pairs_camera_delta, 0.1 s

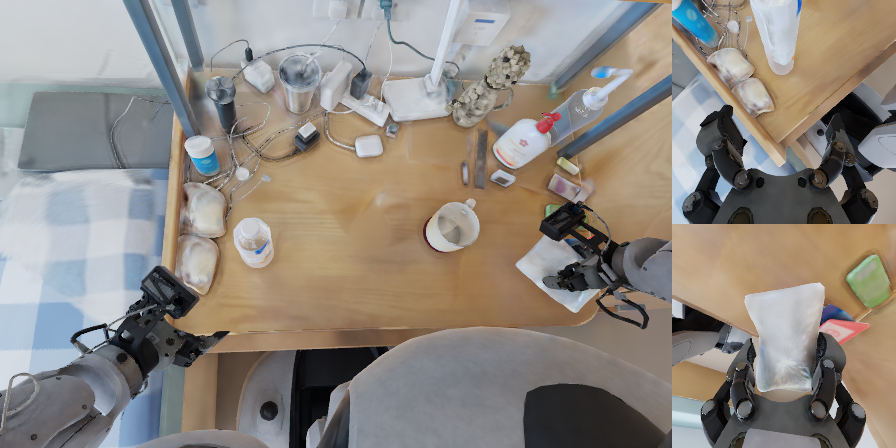R 422 86 777, -19 14 97, 82 -52 23, 79. L -222 133 662, 34 -35 87, 78 62 -6, 112. Camera 834, 12 -24 -96

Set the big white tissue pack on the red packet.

R: position x=+36 y=-16 z=-8 rotation rx=+4.3 ry=+1.0 rz=+16.3 grip=-20 | L: position x=+0 y=+0 z=+0 rotation rx=+0.1 ry=-0.1 rz=+0.1 grip=+1
